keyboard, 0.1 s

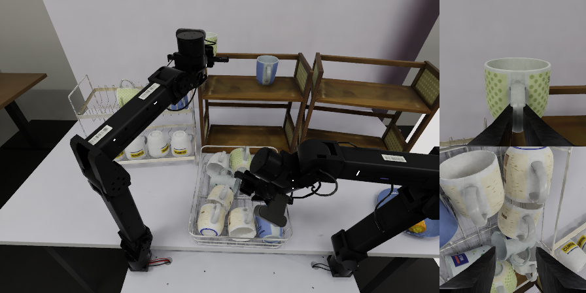R 77 520 410, -44 82 37, -85 -52 12, 38. L -57 242 744, 7 0 100, 100 3 -7, 13. Camera 704, 0 65 76, 100 0 0

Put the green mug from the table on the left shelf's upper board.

R> d8 f6 s7 q3 l3 L> d23 f16 w7 x13
